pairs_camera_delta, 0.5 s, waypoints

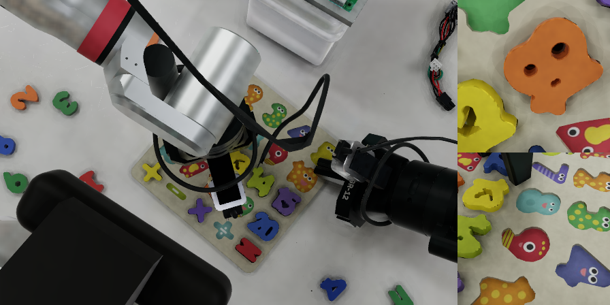R 138 25 815, -75 -24 62, 42 -89 16, 0. L -25 -16 824, 0 18 98, -96 28 -5, 44. Camera 826, 0 -18 -98

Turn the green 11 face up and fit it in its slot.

R: position x=+3 y=+4 z=-25 rotation rx=-3.7 ry=+1.5 rz=-0.4 grip=+40 | L: position x=-2 y=-3 z=-24 rotation rx=-1.1 ry=-0.4 rz=-1.0 grip=-1
